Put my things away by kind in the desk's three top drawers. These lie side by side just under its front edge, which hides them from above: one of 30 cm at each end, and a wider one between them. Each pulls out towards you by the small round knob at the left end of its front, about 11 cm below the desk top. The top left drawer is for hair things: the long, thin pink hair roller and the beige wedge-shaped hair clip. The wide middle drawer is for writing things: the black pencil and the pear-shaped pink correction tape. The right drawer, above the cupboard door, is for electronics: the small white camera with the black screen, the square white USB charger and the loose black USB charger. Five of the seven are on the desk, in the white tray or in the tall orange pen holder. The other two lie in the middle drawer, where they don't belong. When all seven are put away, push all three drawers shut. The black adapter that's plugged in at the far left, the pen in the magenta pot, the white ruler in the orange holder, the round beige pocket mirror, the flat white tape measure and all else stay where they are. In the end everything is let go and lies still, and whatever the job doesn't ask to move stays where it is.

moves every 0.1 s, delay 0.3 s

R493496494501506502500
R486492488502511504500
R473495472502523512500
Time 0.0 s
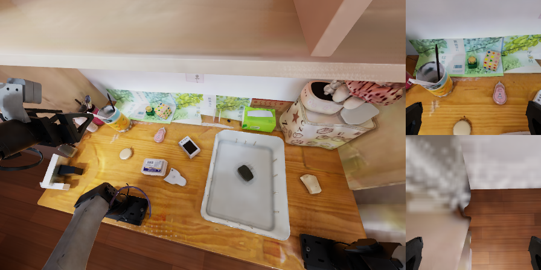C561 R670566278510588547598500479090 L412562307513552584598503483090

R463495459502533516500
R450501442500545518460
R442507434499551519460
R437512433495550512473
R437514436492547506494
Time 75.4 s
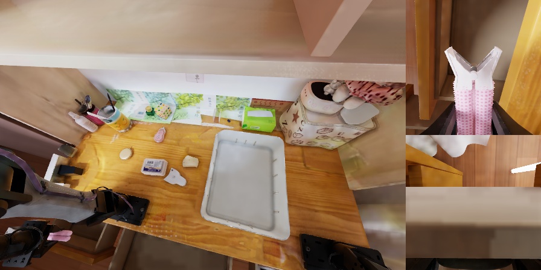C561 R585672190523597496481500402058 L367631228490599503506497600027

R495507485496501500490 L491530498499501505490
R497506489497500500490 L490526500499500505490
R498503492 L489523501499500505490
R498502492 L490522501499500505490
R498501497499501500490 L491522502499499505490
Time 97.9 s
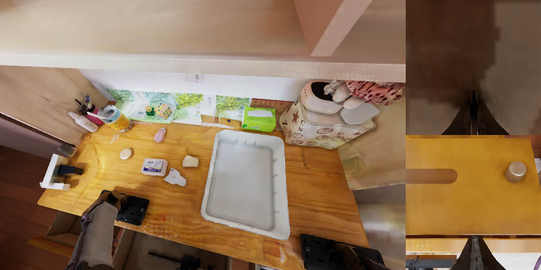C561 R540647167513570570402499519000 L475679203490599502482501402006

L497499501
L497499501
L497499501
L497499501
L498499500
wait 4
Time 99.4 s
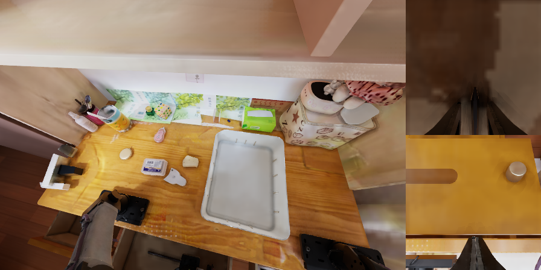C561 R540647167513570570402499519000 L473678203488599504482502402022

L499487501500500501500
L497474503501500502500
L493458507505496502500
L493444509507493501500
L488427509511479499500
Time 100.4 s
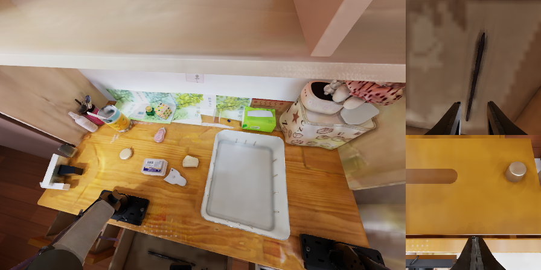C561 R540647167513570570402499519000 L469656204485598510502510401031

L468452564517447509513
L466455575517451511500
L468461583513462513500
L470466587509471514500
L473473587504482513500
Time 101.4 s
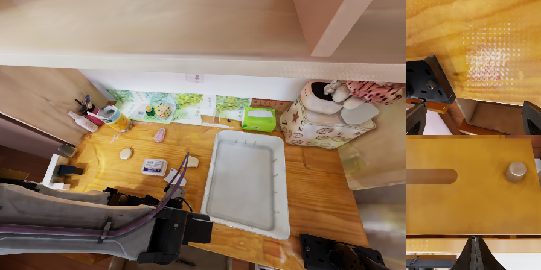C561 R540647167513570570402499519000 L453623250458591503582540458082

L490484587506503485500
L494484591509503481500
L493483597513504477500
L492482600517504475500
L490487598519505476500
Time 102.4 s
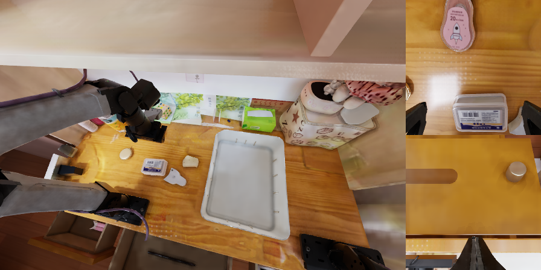C561 R540647167513570570402499519000 L440616316494599509598508482082

L497509508503502498500
L498506505
L499502506503501499500
L499501506503501499500
L499501506
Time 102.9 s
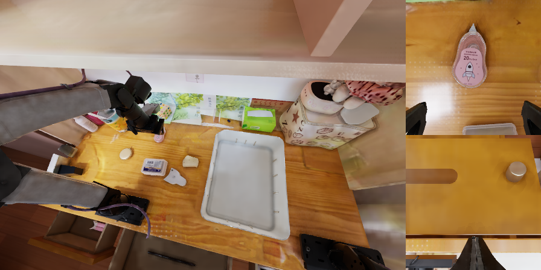C561 R540647167513570571402499519000 L437621325501599511598501482082

L499502506
L499501506
L499501506
L499501506
L499501505
L499501505
L498501505
L499501505
L500506512505504498500
L502512519508507497500
L501525522508509498500
L500535523508510498500
L499535518506507499500
L499530514505504499500
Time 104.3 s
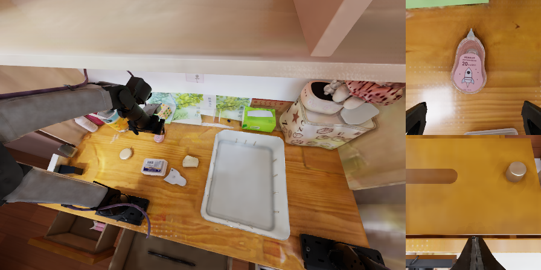C561 R540647167513570571402499519000 L437624326503599513598500478082

L500520512506502499500
L500514510505501498500
L499511507504501499500
L498509505
L498506505
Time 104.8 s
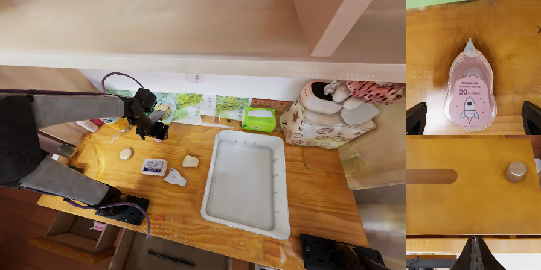C561 R540647167513570571402499519000 L437636328503599512596500473082

L498504505
L498501505502501500500
L497501502500501500500
L497501502
L497500504
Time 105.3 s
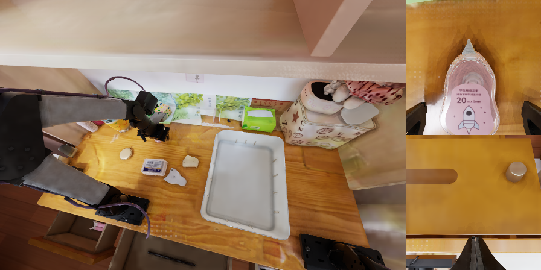C561 R540647167513570571402499519000 L437639328503599513596500473082

L498499505
L498498506
L499498507
L499498507
L499498507503501499500
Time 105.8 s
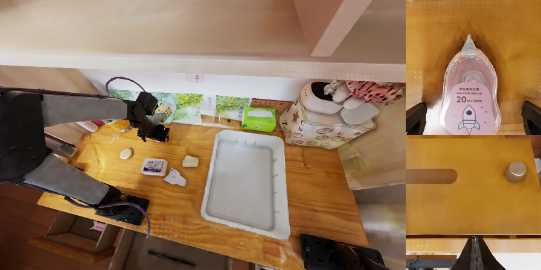C561 R540647167513570571402499519000 L437640327503599511596500473082

L499498507503500499500
L499498507503500499500
L499498507503500499500
L499498507503501499500
L499498507503501499500
L499498507
L499498506503501499460
L500498506503501499460
L500498506503501499460
L500498506503500500460
L500498506503500500460
L500498506503500499460
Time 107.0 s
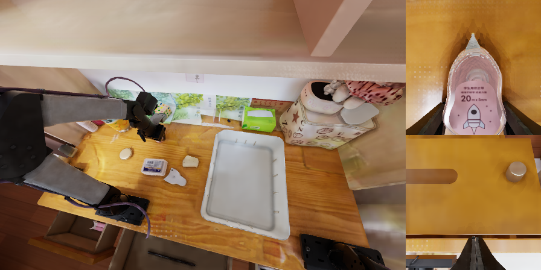C561 R540647167513570571402499519000 L436640327503599511596500473047

L500498506
L500498506
L500498506
L499498506
L499498505
L500498504
L500498504
L500498504
L500498504
L500498504
L500498504
L500498504
L500499502
hold
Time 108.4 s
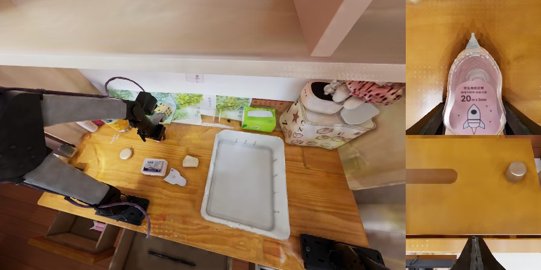C561 R540647167513570571402499519000 L436640327503599512596500473047

hold
hold
hold
L498488496499501501490
L497476492497501501490
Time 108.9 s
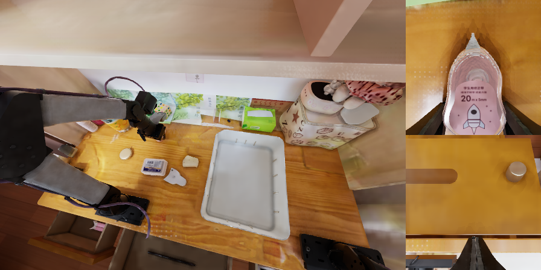C561 R540647167513570571402499519000 L436639328504599513596500473047

L496462485495504503490
L495452481494506505490
L503452461491521509490
L510456441486535514490
L518471425482547515490
L519482421481552515490
L516491423482554513490
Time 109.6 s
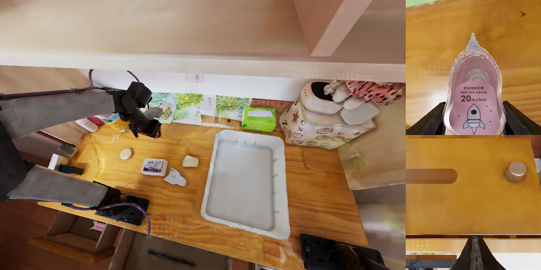C561 R540647167513570571402499519000 L437626323502600510593502463047

L515495425482554511490
L514497426483554508490
L515497429483554505490
L516497429484554501490
L517497430483554499490
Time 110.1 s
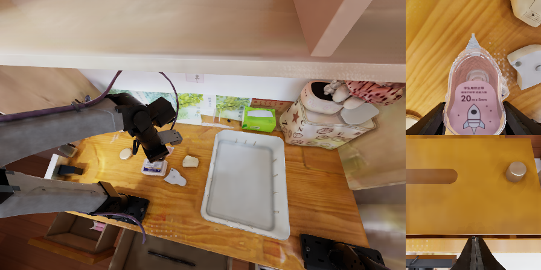C561 R540647167513570571402499519000 L450620296490599494547499412047

L521499429484554496490
L525502428485553493490
L531504423487552491490
L537505419488550489490
L540509415490544488490
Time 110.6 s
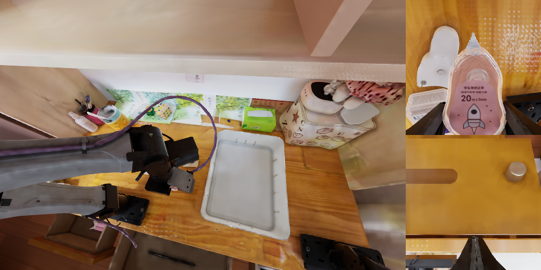C561 R540647167513570571402499519000 L462620268484598488475484405047

L545510414492538486490
L547514414494529485490
L548518414496523484490
L549523414496516482490
L549527414496511480490
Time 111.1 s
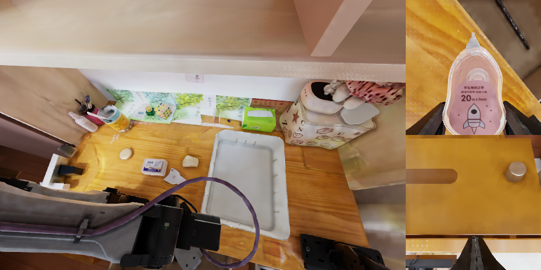C561 R540647167513570571402499519000 L475624235489598486420483443047

L545537424497506481490
L541546434496503482490
L526559460498500489490
L513567481499499494490
L505570495500498497490
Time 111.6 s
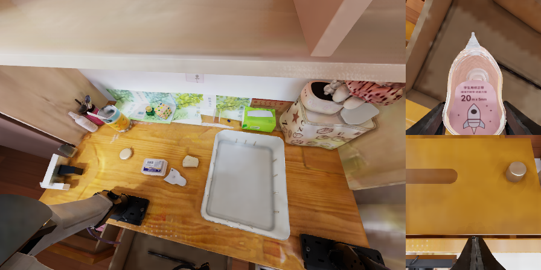C561 R540647167513570571402499519000 L489636202503599483406498466047

L500571500501498499490
L500562500501498500490
L502552498501498499490
L502537498
L502528498500499499490
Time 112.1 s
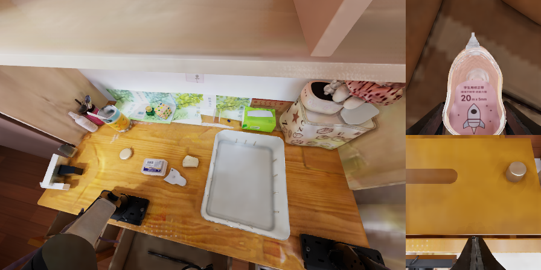C561 R540647167513570571402499519000 L490663198505599485405500468047

L501521499501499500490
L499520500
L498515500
L500510499
L499507500501499501490
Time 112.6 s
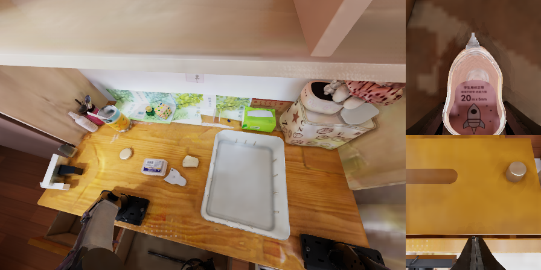C561 R540647167513570571402499519000 L490675198505599485405500468047

L497507501
L496507501
L496507501
L496507501
L496507502
L496507501
L496507502
L496507501
L496507501
L496507502
L496507501
L496507501
L496507501
L496507501
L496507502502499502518
L496506502502499502518
L498504501501499501517
